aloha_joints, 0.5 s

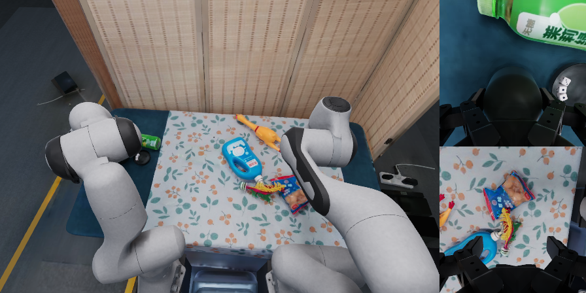R joints 0 -41 1 -152 1 112 45, 333 -243 311, 0 1 -100, -100 0 0, 85. L joints 23 28 9 -120 -8 147 -10, 494 551 41, -1 -2 -100, 3 -100 1, 70. Camera -122 22 1112, 54 3 -84, 7 -100 1
[0.394, 0.490, 0.154, -2.099, -0.146, 2.568, -0.169, 0.83, 0.008, -0.708, 0.014, -2.660, 0.017, 1.955, 0.790, 1.00]

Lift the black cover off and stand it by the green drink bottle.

[0.394, 0.500, 0.153, -2.099, -0.147, 2.584, -0.168, 0.42, 0.008, -0.708, 0.014, -2.660, 0.017, 1.955, 0.790, 1.00]
